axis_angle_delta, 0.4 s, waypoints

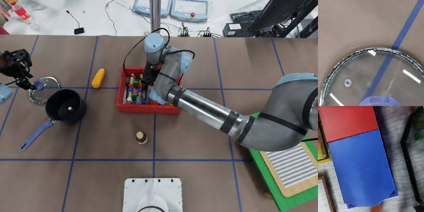R 618 -8 38, 0 0 -100, 31 95 0, 28. L 585 633 92, 0 0 -100, -87 -49 0, 76. Camera 188 -20 788, 36 -1 -93, 0 -100 1

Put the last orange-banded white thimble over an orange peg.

right position: 0.2 -0.2 5.4; rotation: -0.12 0.87 -0.47 0.1; gripper: 2.8
left position: 0.0 0.0 0.0; gripper: 7.6
